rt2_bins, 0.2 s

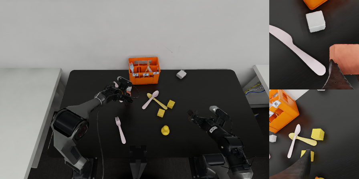R 195 -264 168, 75 14 -64, -27 -82 -50, 100. L 370 100 77, 42 -25 -87, -55 -83 -3, 29. Camera -97 46 880, 54 0 -84, -1 -100 0

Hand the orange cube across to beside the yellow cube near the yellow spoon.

0 136 140 136 149 144 121 0 125 128 139 130 126 109 255
